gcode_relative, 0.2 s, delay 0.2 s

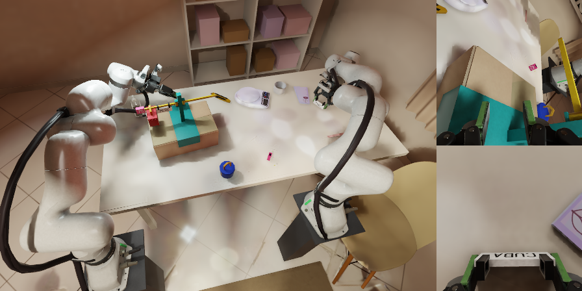R 619 -801 8, -17 37 -91, 91 41 -1, 75. L 668 83 223, -30 -86 -41, -65 -13 75, 38. Camera -306 84 1084, 57 -13 -81, -23 -97 0

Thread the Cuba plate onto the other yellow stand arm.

T1 G91 G1 X0.9 Y-1.4 Z0.4 A-0.1 B-0.3 C0.1 S35.1
